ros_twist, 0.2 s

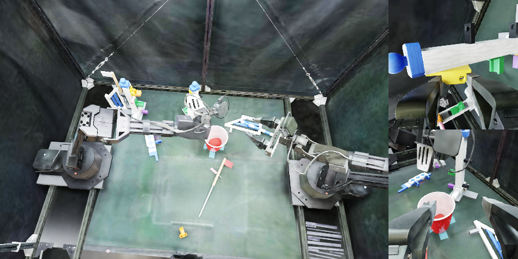R 145 -180 228, 44 87 -21, 89 -45 0, 60. L 264 60 197, 83 27 -49, -42 -28 -86, 29. Camera -229 14 984, 42 2 -91, 8 -100 1

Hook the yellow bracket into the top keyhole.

right_twist: {linear: {x: 0.000, y: 0.000, z: 0.000}, angular: {x: 0.00, y: 0.00, z: 0.00}}
right_gripper: {position: 0.061}
left_twist: {linear: {x: 0.010, y: 0.005, z: -0.001}, angular: {x: 0.30, y: -0.48, z: 0.02}}
left_gripper: {position: 0.000}
